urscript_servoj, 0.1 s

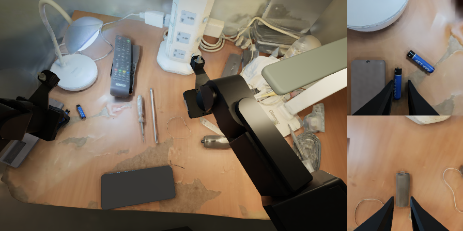R joints -46 14 37 -53 -35 -8 70, 607 -176 37, 31 7 -95, 20 -98 -1, 24. L joints 42 -14 -26 50 27 -19 -61, 605 175 14, 37 -22 -90, -48 -88 2, 21. Camera 399 -29 480, 38 -17 -91, -13 -98 13
servoj([-0.8057, 0.2362, 0.6512, -0.9290, -0.6112, -0.1373, 1.2272]) # right
rq_move(193) # right
servoj([0.7324, -0.2367, -0.4512, 0.8692, 0.4627, -0.3270, -1.0643]) # left
rq_move(202) # left

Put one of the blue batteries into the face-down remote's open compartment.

servoj([-0.8075, 0.2366, 0.6536, -0.9232, -0.6124, -0.1333, 1.2267]) # right
rq_move(192) # right
servoj([0.7496, -0.2332, -0.4520, 0.8469, 0.4590, -0.3262, -1.0584]) # left
